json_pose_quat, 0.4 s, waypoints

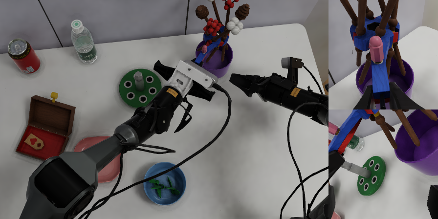R 400 -249 158, 61 70 -36, 25 -61 -76, 85. L 445 -135 176, 73 -58 -36, -63 -78 -2, 14. Camera 17 -1 1018, 35 -4 -94, -12 -99 0
{"right": {"position": [0.400, -0.249, 0.158], "rotation": [0.443, -0.823, 0.037, -0.353], "gripper": 0.085}, "left": {"position": [0.445, -0.135, 0.176], "rotation": [0.182, 0.776, -0.278, 0.536], "gripper": 0.014}}

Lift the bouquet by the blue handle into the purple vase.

{"left": {"position": [0.441, -0.139, 0.132], "rotation": [0.185, 0.775, -0.283, 0.534], "gripper": 0.000}}
